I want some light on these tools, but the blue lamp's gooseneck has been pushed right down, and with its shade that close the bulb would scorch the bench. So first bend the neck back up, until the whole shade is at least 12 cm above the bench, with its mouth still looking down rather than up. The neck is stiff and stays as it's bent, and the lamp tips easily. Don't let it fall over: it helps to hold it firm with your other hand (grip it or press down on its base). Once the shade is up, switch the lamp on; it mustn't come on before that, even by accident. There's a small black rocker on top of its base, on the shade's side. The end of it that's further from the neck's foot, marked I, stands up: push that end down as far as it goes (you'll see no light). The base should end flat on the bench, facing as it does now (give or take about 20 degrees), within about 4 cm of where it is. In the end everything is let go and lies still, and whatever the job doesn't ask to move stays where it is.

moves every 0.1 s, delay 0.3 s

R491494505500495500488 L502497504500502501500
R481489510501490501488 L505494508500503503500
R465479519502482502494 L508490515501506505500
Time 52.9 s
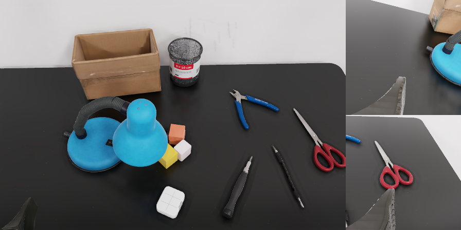C551 R594606295518535592598488485100 L437608291504531595598479503099

R453471525504476502500 L511485521502508507500
R441466529505472503500 L514483527503509508500
R435464530506470504500 L516483531503510509500
R431467530506471505500 L517487534503510509500
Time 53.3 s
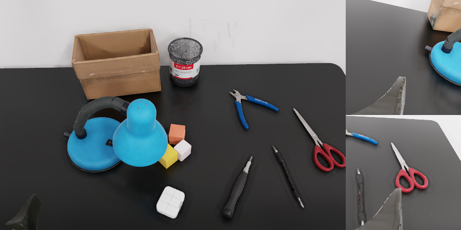C551 R587604298506536593599490498089 L438608293506533594598482500099

R429469529506472506500 L517491536503510509500
R427474527505474507500 L517497537503509509500
R425477525505475508500 L517501538503508508500
R424483522506477508500 L514507538502506507500
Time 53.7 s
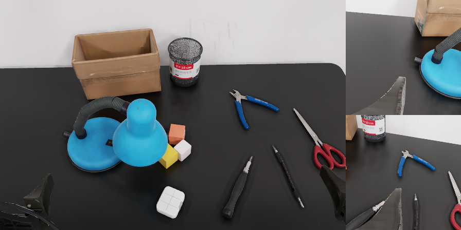C551 R566594307473532591595494530089 L443605303512534593599491490099

R424488520506478508500 L513511537502505507500
R423495517506480508500 L512516534501505506500
R423500514505482508500 L511519532500505506500
R429506510505485507500 L510521528498504505500
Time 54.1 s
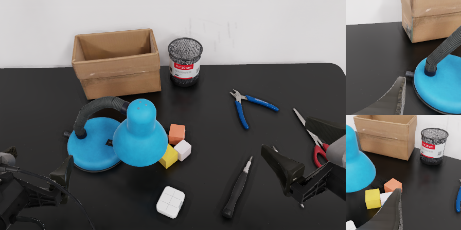C551 R541589314446527580583500556089 L448607314518535592598500481099

R436509508505487507500 L509522525498503505500
R447512507504490506500 L508521520498503504500
R455513507504493505500 L506519517498502503500
R467510507503496503500 L504514513498501501500
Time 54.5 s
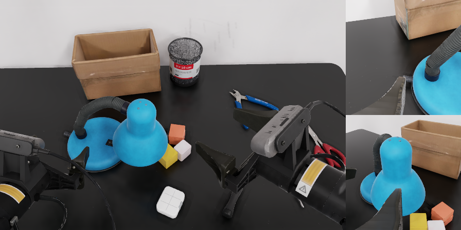C551 R516591317428521567569504573089 L451615324520540589597505476099

R476507508503498502500 L503511510498501501500
R487503506 L503506506
R493500503 L502503504
R497498501 L501502502
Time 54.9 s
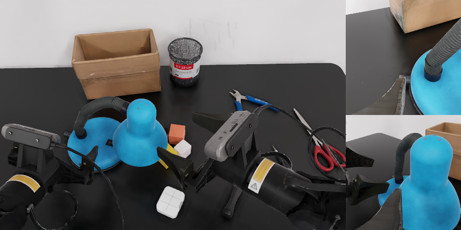C551 R502597319423517561563505578089 L452621328520544588596507474099

R498497501 L502502502
R498497501 L502502502
R498497501 L501502502
R498498501 L501501501
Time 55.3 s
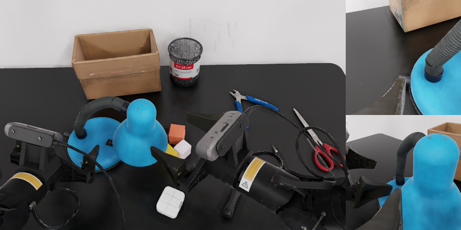C551 R500598320422516561562504578089 L452622329520544587596507474099

hold
hold
hold
hold
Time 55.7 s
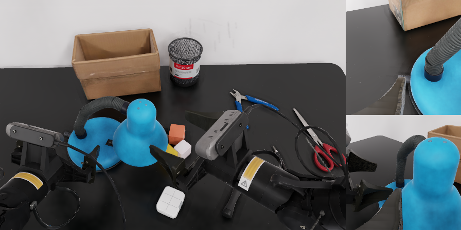C551 R500597320422515561562504578089 L452622329520545587596507474099

R490501506500499501500 L499508508498500501500
R480501512501499502500 L498515516496500501500
R472501518 L497520516496500501500
R468502520501499502500 L497522513496499501500
R471503520 L497520505495499501500
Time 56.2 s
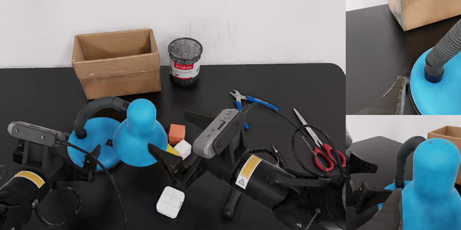C551 R498597322422514561562504578089 L453623331520545587596508473099

R476505518 L497516500495500501500
R484506513499500498482 L496525487490501503500
R490505509499500498482 L496536476484502505500
R495504504499500498461 L494551459476504508500
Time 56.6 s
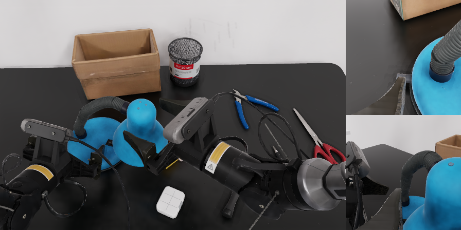C551 R487597328421510560561504579089 L453630335520550584596508472099

R498504501499500499469 L492568441466505511500
R500504500499500499481 L490576429461507513500
R500503500499500499481 L488582415455509515500
R500503500499500499481 L487580417456509515500
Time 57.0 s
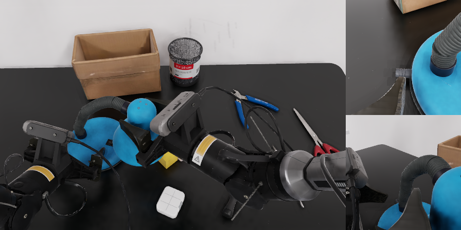C551 R484598331421510560561504579060 L453632334520552583596507472099

R500504500 L488578418458509515500
R500504500 L488577418458509516500
R500503500 L488577418458509516500
R500503500 L488577418458509516500
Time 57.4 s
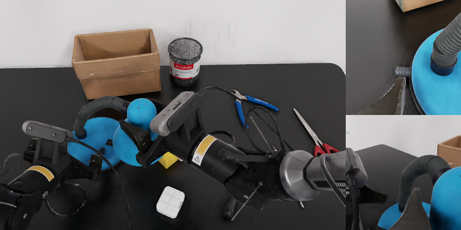C551 R484598331421510560561504579060 L453632334521552583596506472099

R500504500 L488577418458510516500
R500504500 L488577418458510516500
R500503500 L488577418458509516500
R498466500505499506490 L488577418458509516500
R496429500512499513490 L488577418458510516500
R490417502512499512490 L488577418458510516500
R485404504513499511490 L488577418458510516500
R479407508510499506490 L488577418458510516500
R474413511508499502490 L488577418458510516500
R471422512506499499490 L488577418458510516500
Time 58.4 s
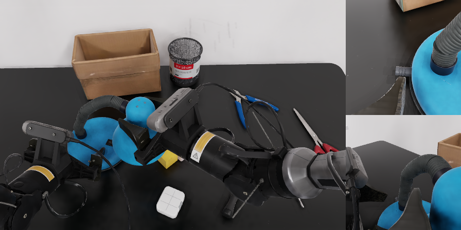C551 R483597331421515560561503579060 L453632334521552583596506473099

R470432513504499497490 L488577418458510516500
R469442513502498495490 L489577418458510516500
R467452514501498493490 L489577418458510516500
R466462514500499493490 L489577417458510516500
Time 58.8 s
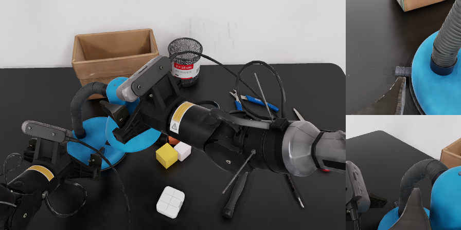C551 R476589335424528558560498580060 L452632334520552583596505473099

R465471514499499491490 L489577417458511516500
R466481513498498491490 L489577417458511516500
R467490512497497491490 L489577417458511516500
R470497510497498492490 L490577417458511516500
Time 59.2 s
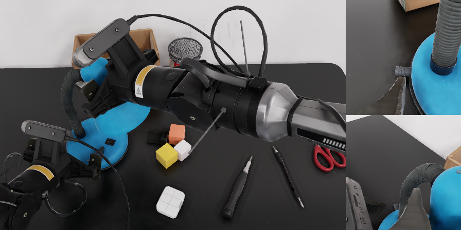C551 R466583340429543556559493580060 L452632335520552583596505474099

R471503509497498492490 L491577416458511516500
R475508508498498494490 L491577416458512516500
R479512506498499495490 L491577416458512516500
R484514505499499497490 L491577416458511516500
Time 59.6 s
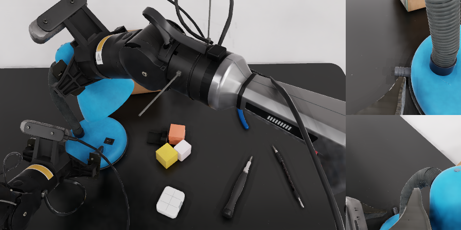C551 R457580344434554552556489582060 L452632335519552583597505474099

R487516504 L491577416458511516500
R491516502 L491577416458512516500
R493516501 L492577416458512516500
R494517501 L491577416458512516500
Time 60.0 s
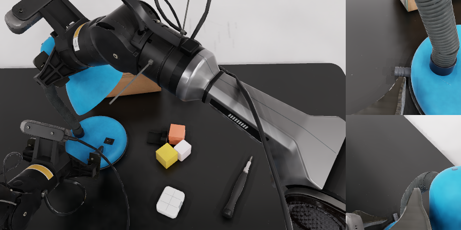C551 R452579346436557551555487582060 L452632335519552583597505474099

R494517500 L491577416458512516500
R495517500 L491577416458511516500
R495517500 L491577416458511516500
R495517500 L492577416458512516500
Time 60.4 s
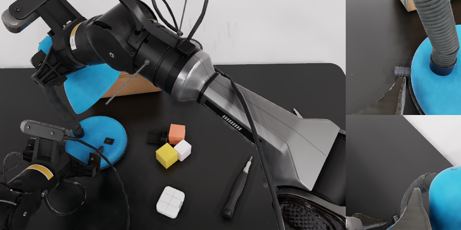C551 R451579347436557552555487583060 L452632335519552583597505474099

R495517500 L492577416458512516500
R497509500499500499529 L493571424462511515500
R500500500500500500529 L494565432465510514500
R505498497500500500521 L496547452475507511500
R510491494 L498529472486504508500
R522485484 L499513486494503505500
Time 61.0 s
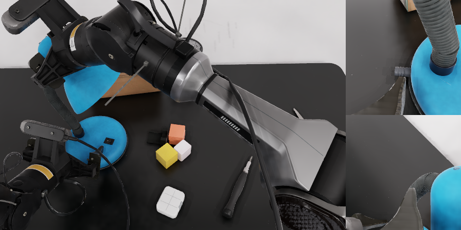C551 R450580347436558551555487583076 L452632335519552583597505474099

R534479477 L500497499501501502500
R551483468503502503500 L500490497503501501500
R563489465505504504500 L499483494505500500500
R567508468506504506460 L497480481504500500500
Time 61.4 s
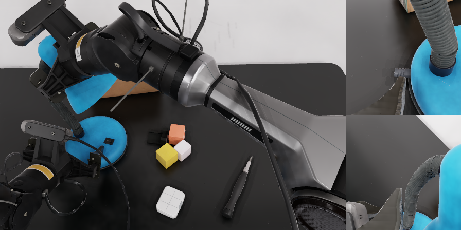C551 R454582343437560550554487583088 L452632335519552583596506474099

R565522473507502509460 L494480471504499500500
R554541483503496510460 L491482459503499500500
R545553490499491510460 L489482453503498500500
R524561499494486508460 L489482455504498499500
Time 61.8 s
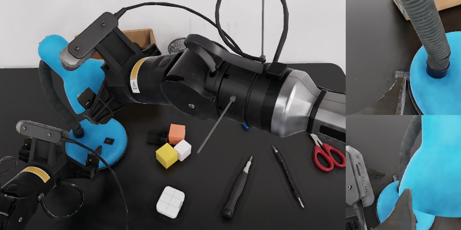C551 R474583331437556554557486581064 L452628332520549585596508473099

R508567504489483505477 L489484459505497499500
R487563509489485501500 L491489469504497499500
R475558513490489499500 L492492476503497499500
R468541516494493499500 L494496486
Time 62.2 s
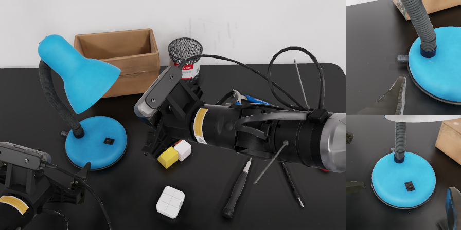C551 R488602330428551547551492586002 L449621318520544587596509474099

R467528517497496500500 L496500492
R473517513 L497503495
R478511509 L497503495
R488505505 L497503496
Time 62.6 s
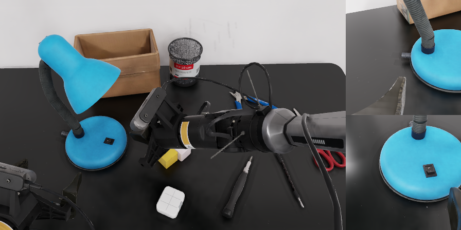C551 R480621334423555533540500592000 L448618312518540590597509476099

R496502503 L497503496
R501501502 L498502496
R503500503 L498501498
R503500503 L499501499
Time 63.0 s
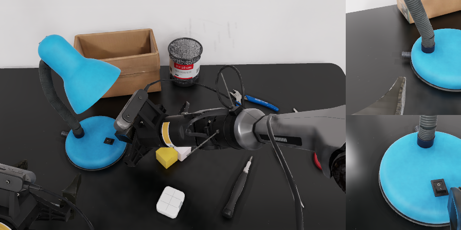C551 R472625336422555530537502593000 L448618312518540590597509476099

R503500502
R502499502
R501499501
hold
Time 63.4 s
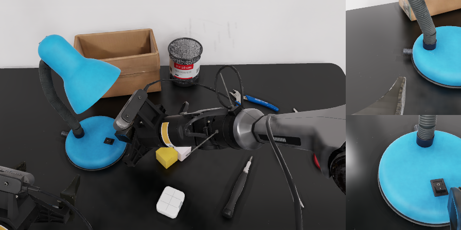C551 R472625336423555531538502592000 L447618311517541590597509477099

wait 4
R491500503
R481501506
R478504505
R480508502
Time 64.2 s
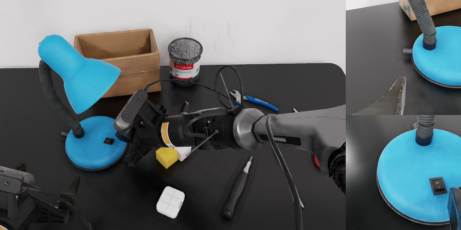C551 R472625337423556531538501592000 L447618311517541590597509477099

R487513498
R493514498
R497515498
R499515499
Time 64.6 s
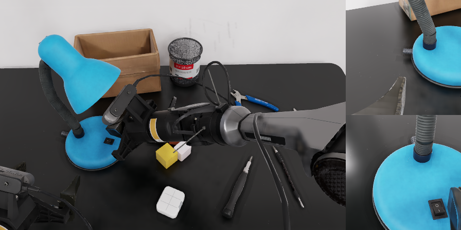C551 R467625339423555532539501592000 L447618311517541590597509477099

R502522497499500498500
R505530495497501495500
R511535494496501493500
R516536494496501492500
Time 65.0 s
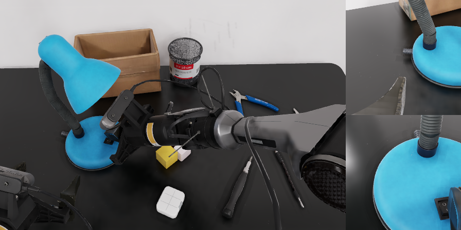C551 R466629339423556532539501592000 L447618311517541590597509477099

R519534493496501492500
R522534493496501492500
R524534492496501492500
R524532492497501493500
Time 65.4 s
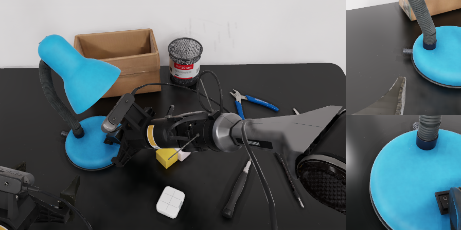C551 R466631339424556532539501592000 L447618311517541590597509477099

R522528492497501494500
R521526493497501494500
R510505495498500498500
R499485497500499503500
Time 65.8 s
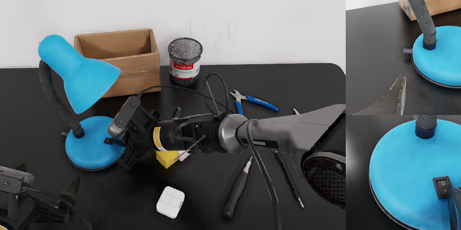C551 R470632338424557532539501592000 L447618311517541590597509477099

R504481495
R509476493
R508482493
R504491495
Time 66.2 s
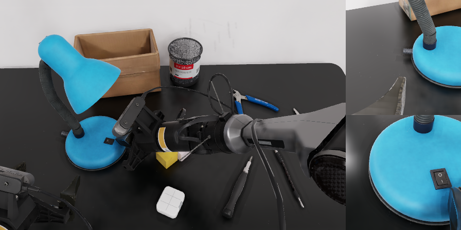C551 R472631338424557532539501592000 L447618311517541590597509477099

R501497496
R500499496
R500499496
R500499496
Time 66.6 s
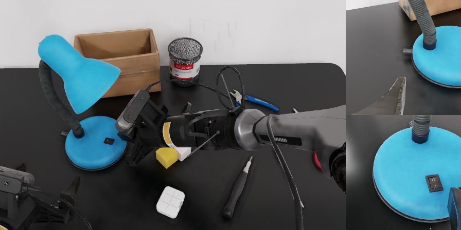C551 R474626337424556532539501592000 L447618311517541590597509477099

R500498497
hold
hold
hold
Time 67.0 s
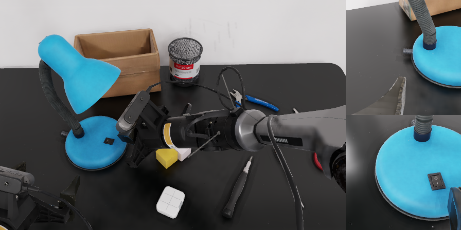C551 R474626336423556531539501592000 L447618311517541590597509477099

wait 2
R509496497499501500530
R518490493499502499530
R532482488499504499540
R540475484500505499540
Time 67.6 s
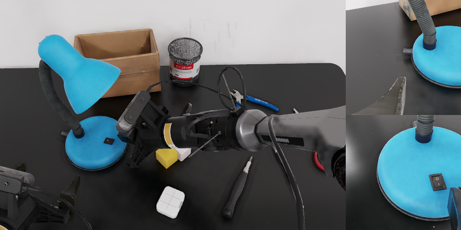C551 R474626336423556531539502592005 L447618311517541590597509477099

R543472483501505500540
R542470485501505500521
R531477489502504501506
R521483493501503501500
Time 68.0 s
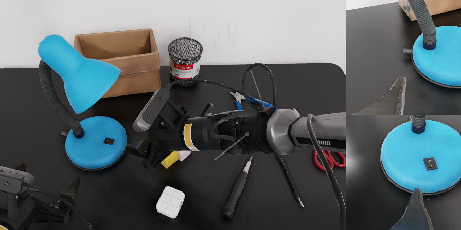C551 R485619331425557533542503591066 L447618311517541590597509477099

R511493496
R504497499
hold
hold
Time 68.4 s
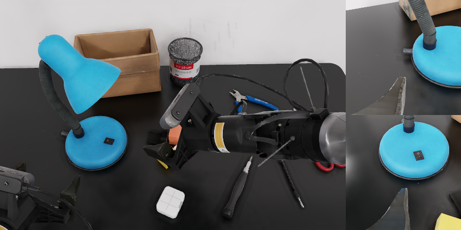C551 R495611328426555538546501589079 L447618311517541590597509477099

hold
hold
hold
hold
